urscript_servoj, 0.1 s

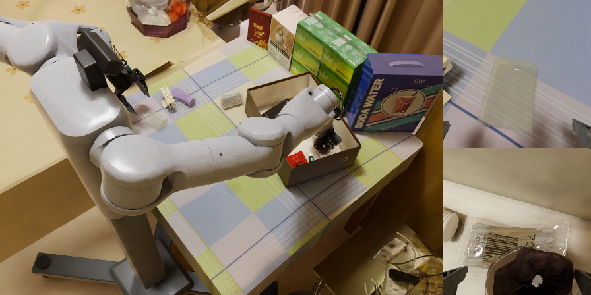R joints -15 -76 -18 -32 125 41 -23, 641 -178 67, 37 -1 -93, -2 -100 0, 70. L joints 158 -24 -122 -116 -23 15 -42, 233 295 81, 26 -46 -85, -87 -49 0, 83. Camera -116 -616 1174, 35 45 -82, 80 -60 0
servoj([-0.2675, -1.3239, -0.3216, -0.5537, 2.1734, 0.7082, -0.3983]) # right
rq_move(39) # right
servoj([2.7519, -0.4198, -2.1263, -2.0319, -0.3972, 0.2565, -0.7341]) # left
rq_move(0) # left

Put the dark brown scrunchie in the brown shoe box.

servoj([-0.2285, -1.2792, -0.3071, -0.6357, 2.1980, 0.7162, -0.4511]) # right
rq_move(27) # right
servoj([2.5950, -0.1501, -1.8243, -1.8927, -0.4959, 0.0964, -0.6194]) # left
